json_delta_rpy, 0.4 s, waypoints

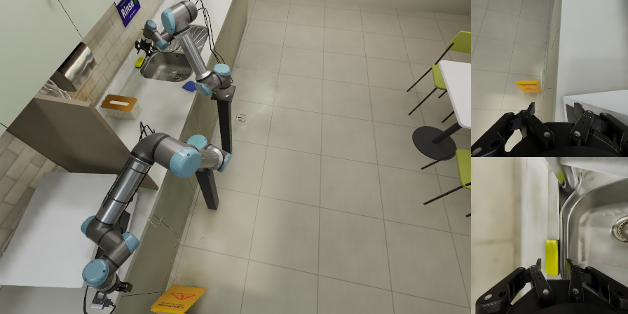R 714 -497 82, 53 1 -85, -85 -1 -53, 58. L 148 1050 158, 15 20 -97, 98 8 17, 88. Camera -353 928 1293, 10 -47 -87, -98 -21 0

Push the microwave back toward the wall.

{"right": {"position": {"x": -0.1, "y": -0.1, "z": 0.3}, "rotation": {"roll": -0.3, "pitch": 0.1, "yaw": -0.2}, "grip": 0.66}, "left": {"position": {"x": -0.8, "y": -1.0, "z": -23.7}, "rotation": {"roll": -0.2, "pitch": -0.1, "yaw": 0.1}}}
